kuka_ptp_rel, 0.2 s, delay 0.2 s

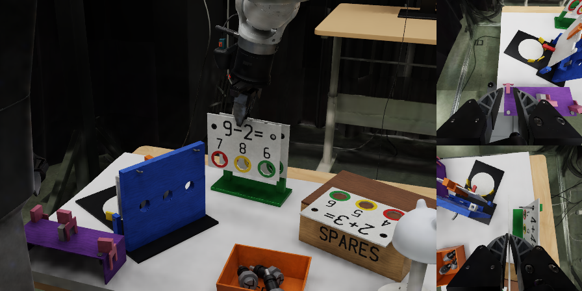R joints -12 -65 -10 -45 24 19 62, 551 -170 198, 3 20 -98, 99 -11 1, 3. L joints 60 -33 -1 -124 -91 1 68, 264 150 125, 46 0 -89, 1 -100 0, 20. Camera -434 -465 611, 86 30 -42, 33 -94 0

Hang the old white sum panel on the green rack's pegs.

R: PTP_REL {A1 -0.51, A2 -1.67, A3 0.02, A4 3.35, A5 0.00, A6 -1.54, A7 0.32}
R: GRIP(0.0)
L: GRIP(20.2)
